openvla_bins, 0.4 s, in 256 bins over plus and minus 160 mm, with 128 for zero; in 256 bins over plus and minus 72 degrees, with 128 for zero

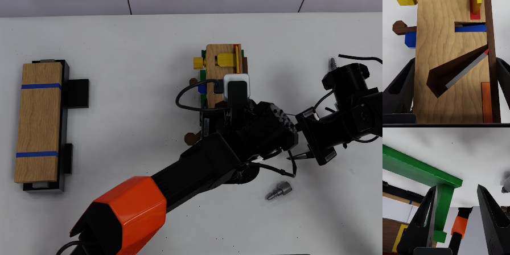R 196 39 888, -60 30 74, 44 90 -1, 43. L 71 -46 821, -1 -53 85, 100 -1 1, 80. Camera 913, 0 -30 -95

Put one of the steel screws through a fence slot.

137 154 122 118 136 123 115 128 128 128 128 128 128 107
